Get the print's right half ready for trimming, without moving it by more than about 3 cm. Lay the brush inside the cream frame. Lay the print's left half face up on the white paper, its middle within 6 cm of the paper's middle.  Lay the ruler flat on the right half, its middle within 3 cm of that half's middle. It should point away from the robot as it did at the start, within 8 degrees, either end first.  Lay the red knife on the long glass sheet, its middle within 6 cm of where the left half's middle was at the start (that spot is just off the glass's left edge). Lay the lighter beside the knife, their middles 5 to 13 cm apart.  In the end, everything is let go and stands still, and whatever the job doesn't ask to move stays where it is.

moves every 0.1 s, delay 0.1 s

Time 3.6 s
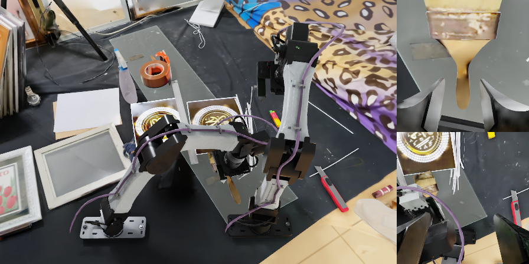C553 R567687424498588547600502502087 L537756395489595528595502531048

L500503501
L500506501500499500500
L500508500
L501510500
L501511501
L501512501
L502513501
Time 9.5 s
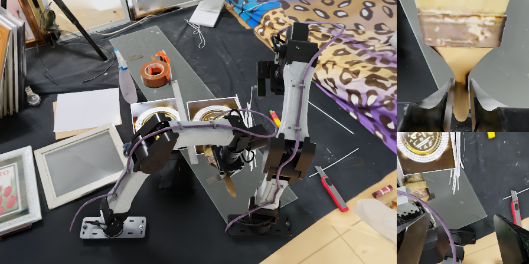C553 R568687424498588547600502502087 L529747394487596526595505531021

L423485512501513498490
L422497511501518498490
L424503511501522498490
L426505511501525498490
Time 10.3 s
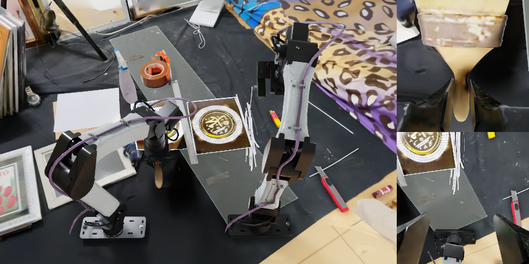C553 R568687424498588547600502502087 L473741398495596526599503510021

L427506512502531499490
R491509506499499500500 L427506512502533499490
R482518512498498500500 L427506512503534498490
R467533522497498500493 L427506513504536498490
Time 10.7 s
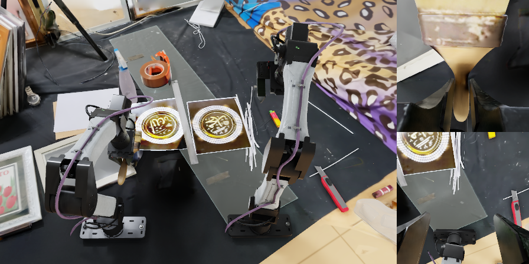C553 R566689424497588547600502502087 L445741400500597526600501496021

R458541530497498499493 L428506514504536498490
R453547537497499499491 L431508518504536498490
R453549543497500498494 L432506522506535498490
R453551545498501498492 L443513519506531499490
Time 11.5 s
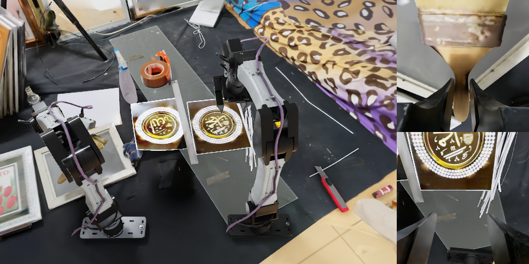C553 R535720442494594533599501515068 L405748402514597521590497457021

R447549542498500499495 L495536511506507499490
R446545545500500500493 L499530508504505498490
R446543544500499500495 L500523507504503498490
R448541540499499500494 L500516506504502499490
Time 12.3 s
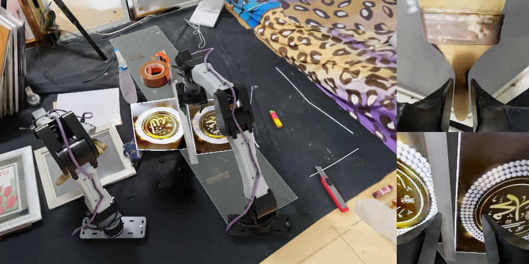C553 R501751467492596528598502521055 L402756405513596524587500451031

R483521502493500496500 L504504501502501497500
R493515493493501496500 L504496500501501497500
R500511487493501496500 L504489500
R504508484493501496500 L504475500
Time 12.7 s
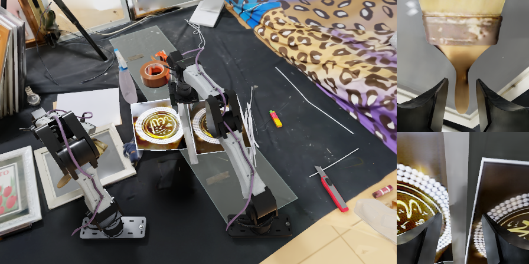C553 R494756472491596528597503522055 L402756405514596525587500451039

R504508487494501496500 L503461501
R504507488494501496500 L502457501
R503507488494501496500 L505461498
R502507491496500497500 L508476494
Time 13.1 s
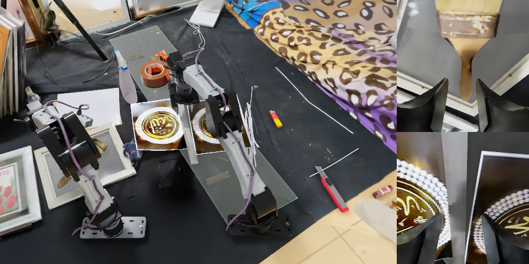C553 R495756470493597525598502522055 L401747407513596526587502451039

R501506493497500498500 L508488493499501497500
R501505496 L507494495499501497500
R502504497 L505494498
R502504498 L503494499
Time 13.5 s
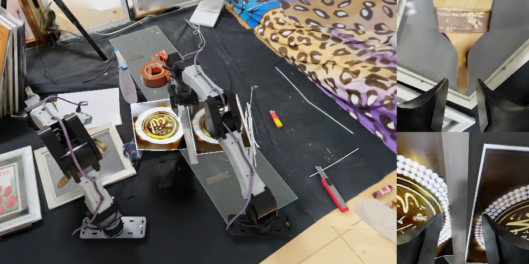C553 R495756469494597523598501521055 L402744406515596525587499451039

R501504499 L503494500
R501503500 L502494501
R501503500 L501495501
R501502500 L500496501
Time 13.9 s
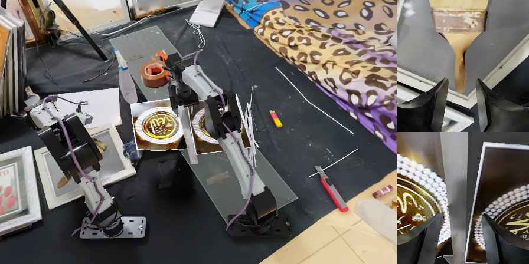C553 R495757468495597522598500521055 L403743405516596525587498450039

hold
hold
hold
hold
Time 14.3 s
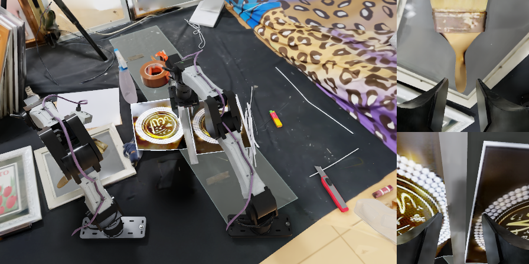C553 R495758468495598522598500521055 L403742406516595525587498450039

R498502501
R496504500
R495505500
R494507501
R493508501501499500500
R493509502
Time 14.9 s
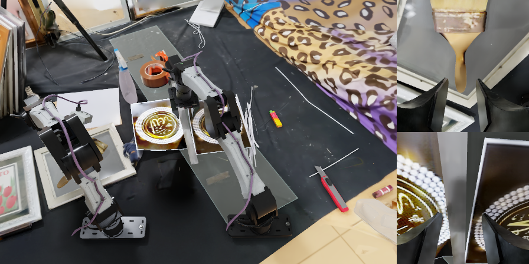C553 R496759467496598520598500521055 L403742406516595525587498450039

R494510503
R494510504
R494509505503499501500
R500500500500500500500
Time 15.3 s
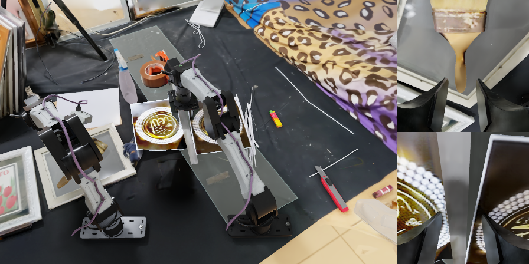C553 R495761466497598519598499522055 L403742406516595525587498450039

hold
R500499500
R499498501
R499498501
R499498501501500500460
R499498501501500500460
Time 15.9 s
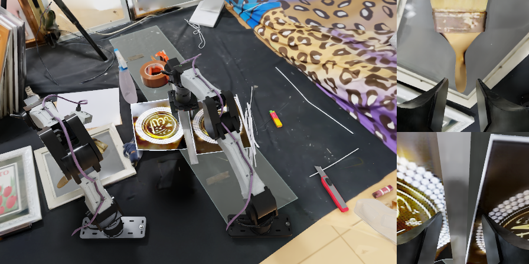C553 R495761466496598519598499522047 L403742406516595525587498450039

R501499502501500500475
R501498502501499500487
R501498502501499500487
R501499502501500500487
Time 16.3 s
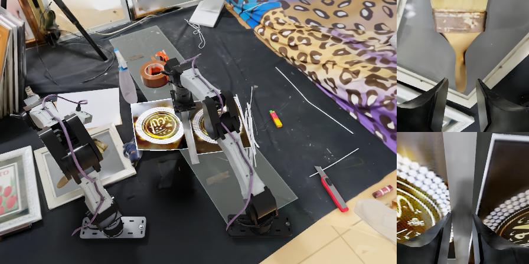C553 R495761466496598519598500521027 L403742406516595525587498450039

R501493502
R501488501
R501478502
R501469502
R500472502
R501483498
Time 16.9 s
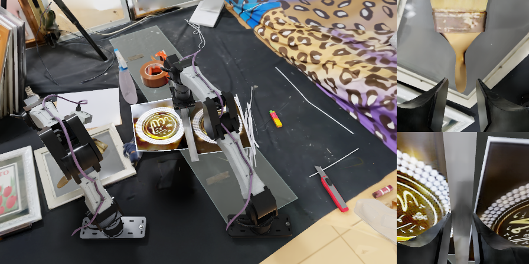C553 R494756468496598521598500521027 L403742406516595525587498450039

R504495493497499499490
R503499494497499499490
R502499497
R501498498
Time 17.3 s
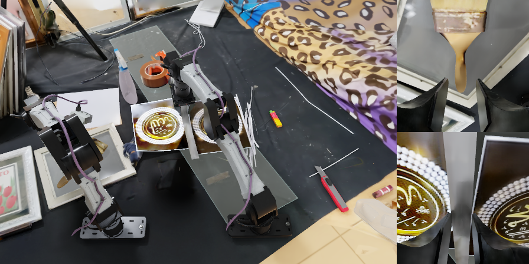C553 R495754467496598521598499521027 L403742406516595525587498450039

R500498499
R499497500
R499496501
R499496501
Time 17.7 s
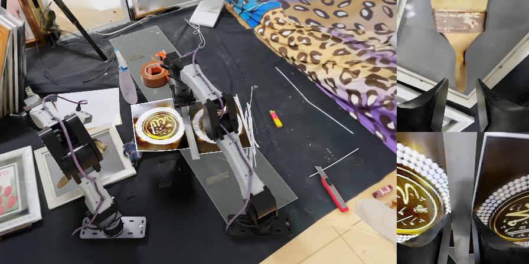C553 R495755466497598519598499522027 L403742406516595525587498450039

R499496501
R498497501
R498497501
R498497501
R498497501
R498497501
R499497501
R499497501
R499497501
R499497501
R499497501
R499497501
R499497501
R499497501
R500498501
R510498499
R520498498
R539496495
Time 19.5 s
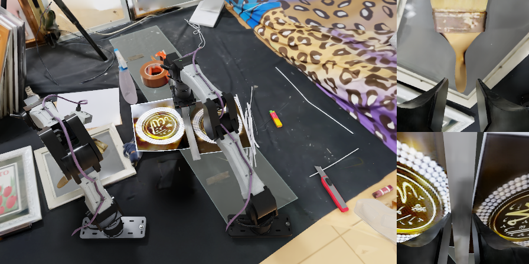C553 R497756464499599516597498522027 L403742406516595525587498450039

R552490503505501503490
R559489506507501504490
R559490509508500504490
R548501508507498504490
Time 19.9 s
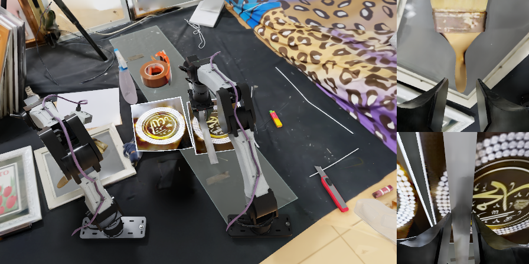C553 R515755461500599513598498519027 L403742406516595525587498450039

R538511505505497503490
R521517504504496502490
R509519504504496502490
R500513505504496502490
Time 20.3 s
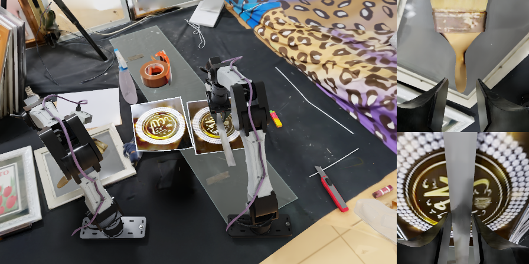C553 R530758460499599515598499518027 L403742406516595525587498450039

R497507506504498502490
R497503505503498502490
R498503503502499501490
R499503501502499501517
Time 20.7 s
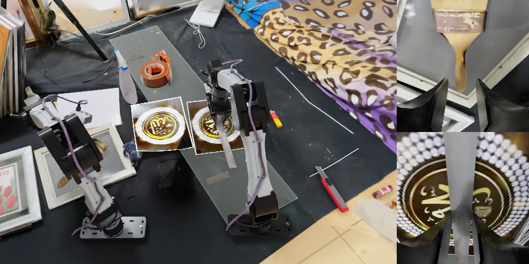C553 R529760462497598517598499520027 L403742406516595525587498450039

R499502500501499501517
R499498500501499501514
R499493500
R499486500 L508500500502502503500
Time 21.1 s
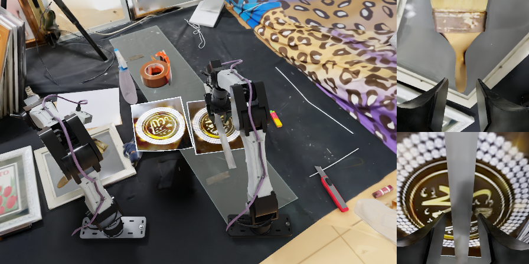C553 R529761462497598518598500521043 L403742406516595525587498450039

R499479500 L517499501504504506500
R502462497 L531499501508508511500
R505447495 L543501500509510514500
R526450476501499500500 L548502501511511517500
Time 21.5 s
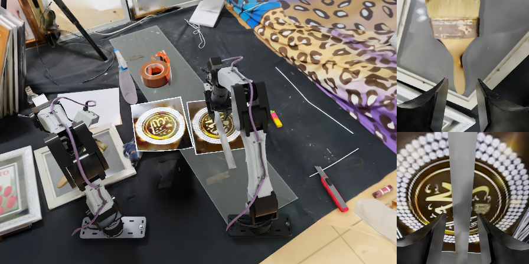C553 R529756463496598520598500521043 L409741406511595530582508444039

R547460458501499500500 L547502503512510519500
R565481440499498500500 L546502505513509520496
R569497442501497500500 L544502506514508520500
R565507449503495501505 L542502506515506520495
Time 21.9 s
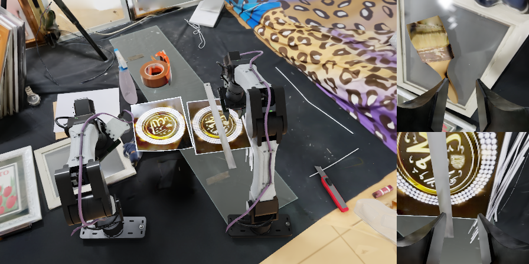C553 R544742449496598521598500520043 L428740407502591541565530430037

R561509454505493502505 L539501506516504521500
R560506458507493502505 L538499507517503521500
R560504458508492501500 L537498508519502521500
R560504458508491501500 L535498509520502521500
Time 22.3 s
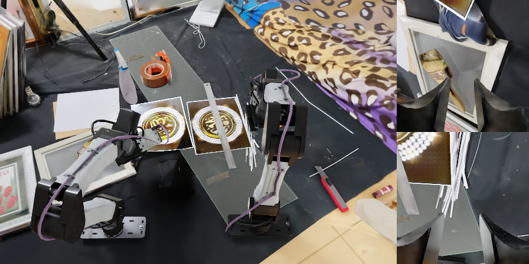C553 R567744430494597523598501519049 L447740408494585553542550424034

R560505456507490501500 L533501510521502521500
R560507455506489502500 L528506512521502520500
R558508453505488502500 L526510513522502519500
R556510451505487502505 L518514514521503517500
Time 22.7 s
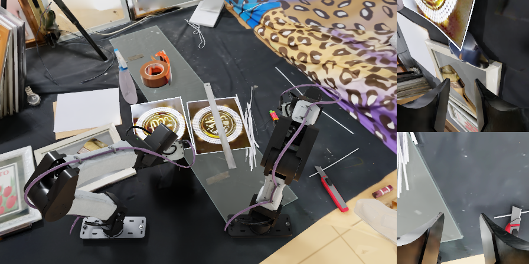C553 R590744415494595530598500519049 L461741410486574566518567428034

R553512449504486503505 L515515515521504514500
R547516449504486504500 L508518514519503512500
R543522452503486506500 L506518514517505511500
R535525462502486506500 L505513512515504509500
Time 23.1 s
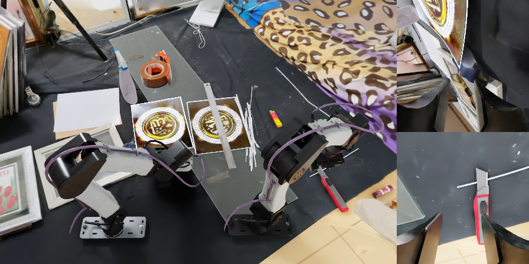C553 R613746398495594535598497521054 L467749413481563576502577437034

R531522471503487505500 L504509511513504507500
R521519481504489505500 L503502508511502505500
R513518487503491505500 L499499504508501504500
R503513494503493506500 L497498501506500504500
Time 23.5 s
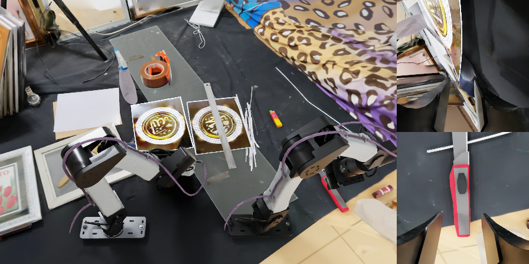C553 R626752387492593536596497528054 L469752416481555581496582443034

R496509499502495506500 L494500499504500504500
R494506502502497506500 L493501497503500505500
R493506502501498506500 L492502497503500505500
R492506502501499507500 L493502497502499504500
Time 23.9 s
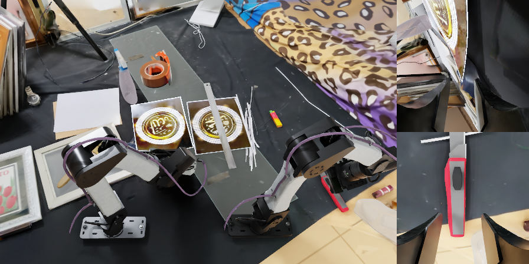C553 R627753386491593537595496532054 L469752416482553583495584445034

R492506501500500507500 L496501499502499503500
R492505500500500506500
R493503499500500505500
R495501500500500503500
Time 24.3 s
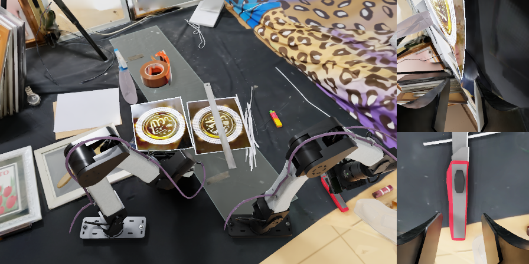C553 R626755386488592537594499533054 L468752416480551584493585447034

R497501500
hold
hold
hold
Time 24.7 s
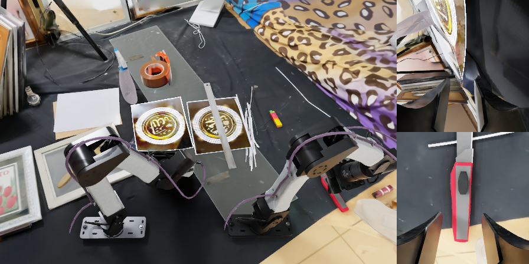C553 R626755386486592537594501533054 L468752416479550584493585447034

R499506500 L499506506
R499511501499502500500 L499512513
R498517501 L498513520499500499500
R499522501 L499510524
R500522500 L502505526500502496500
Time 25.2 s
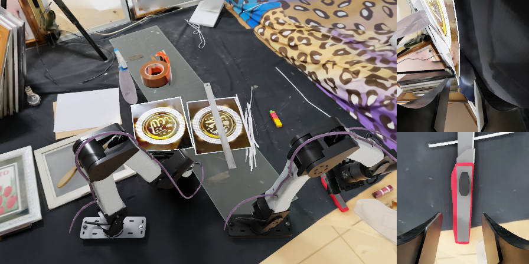C553 R625757386485592537594503533054 L466755419476551583491584446034

R502519501 L505504527500503496500
R504514501500502497500 L506502525500503496500
R504512501500502497500 L507500524500503496500
R503511501 L510496519501503495486
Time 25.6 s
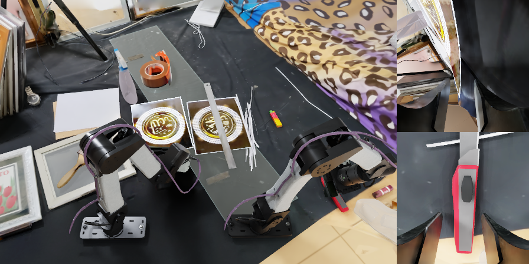C553 R625761386484592537594503533054 L463758424475552582491583445034

R502511501 L512494516501503494486
R501510501 L513493513502503494473
R501508501 L512492512502502494480
R501507500500501499461 L511491511502502494492
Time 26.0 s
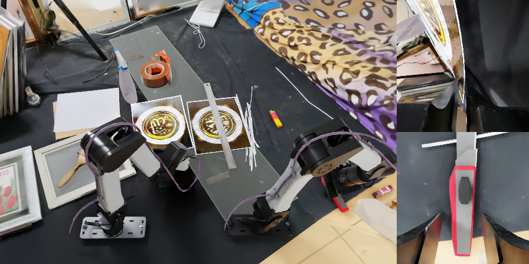C553 R625762386485592537595503532054 L463757426476551582490583445008

R501507500500501499461 L508493508500502495495
R500507500500501499476 L508491508500502495495
R499507500500501499487 L508489508500502495495
R497495501500501499487 L507481503501502496495
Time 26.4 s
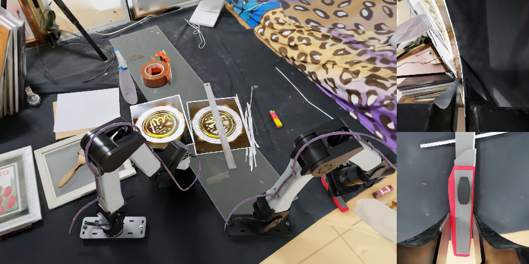C553 R625762386485592537595502532029 L464757427477551583490584446006

R495483501500501500487 L505474497502503497495
R485465508 L502461487504504499496
R474447514 L497453478506504502496
R454447526500499498490 L491450470506504505500
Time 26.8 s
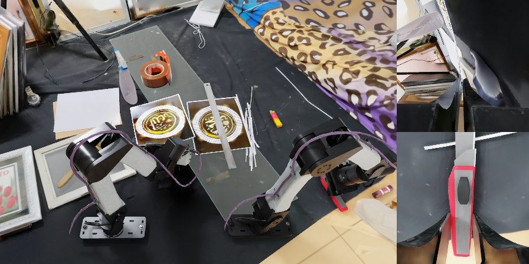C553 R623759387485592537595503532029 L465747426481546587493588452003

R438458533500499499490 L485450466505503508500
R425478535499499501490 L474452468505501509500
R420492532497501504490 L464456469504499510500
R426495532497503502490 L448469476502497510499
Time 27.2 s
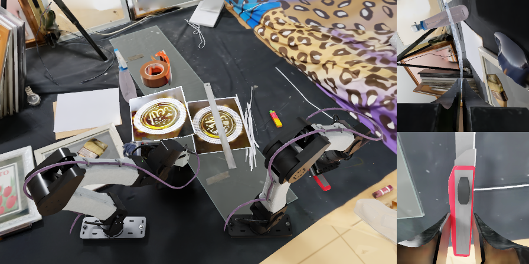C553 R604748399483591537592501540029 L464729417486536592491592462002

R435493536499505498490 L438481481500497509499
R440492539501507496490 L432492487497497509499
R442492542503508495490 L436497491496499507499
R443492544504509495490 L444499494494503506499
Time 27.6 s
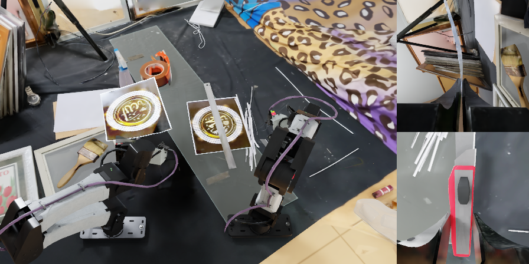C553 R576748409477592530588507546029 L442720411476529593493595469002

R444492547505509495490 L452502497494508504499
R444492550505509496490 L458502500494511503499
R443491555506509496490 L465501503496516501499
R441487562509509496490 L472498510498520499499
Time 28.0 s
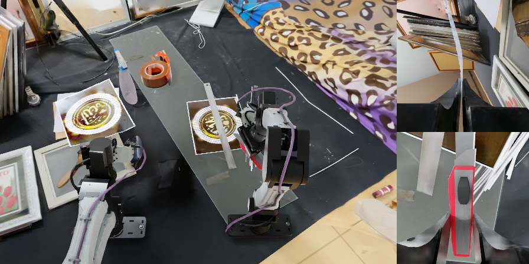C553 R553750418478594525587508549029 L415719405458532585497593464002

R439485564511508497490 L476492516502523498499
R437485563511507497490 L474487528505522499499
R436485562510506498490 L472475538511520503499
R434486561510506498490 L484470561514516510499
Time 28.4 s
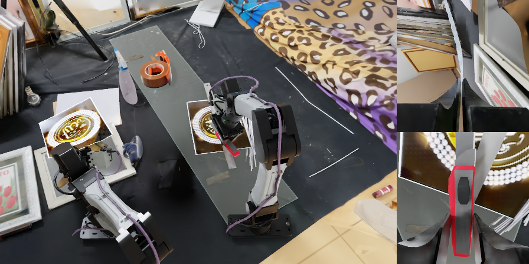C553 R531750431479595525587506550029 L399730402463547580508588453002

R433486559509505499490 L487467575515508516499
R434487555508504499490 L493469586515501519499
R434487551506503498490 L487473584516491517499
R438491545505503498490 L479470579518484516499
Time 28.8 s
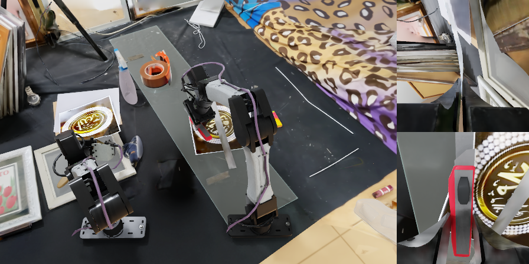C553 R506749448478593529586505551029 L400740422474551582498584447002

R442493540504503497490 L477469575519482513499
R454502531502503497490 L479475562517484509499
R463508526502503496490 L482482552515487505499
R478512517501504496490 L486485538513491502499
